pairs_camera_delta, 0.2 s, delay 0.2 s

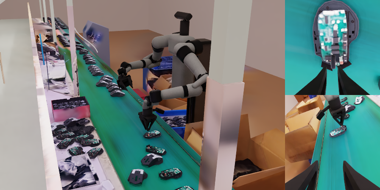R -88 -47 2020, 43 55 -72, -88 44 -19, 37. L 29 195 1759, 0 93 37, 56 30 -77, 16. Camera 842, 0 -94 -34

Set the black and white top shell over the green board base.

R: position x=+0 y=+0 z=+0 grip=+1 | L: position x=-3 y=-15 z=-83 rotation rx=-4.4 ry=-3.3 rz=+2.9 grip=+4
